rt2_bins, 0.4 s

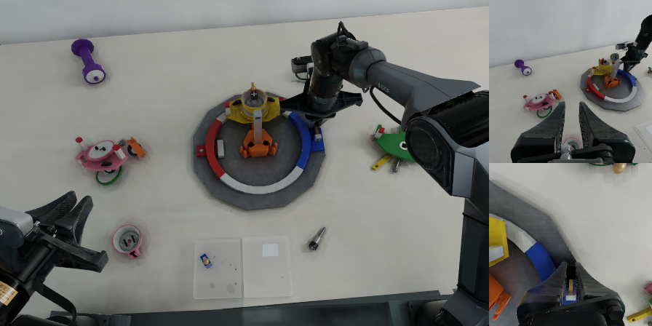R 417 -147 29, 5 -1 -100, 5 -100 1, 12. L 174 245 237, 87 -28 -41, -31 -95 -3, 21. Camera 2 0 695, 43 2 -90, -4 -100 -4

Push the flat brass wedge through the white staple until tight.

0 126 128 128 128 127 129 255 128 128 128 128 128 128 201
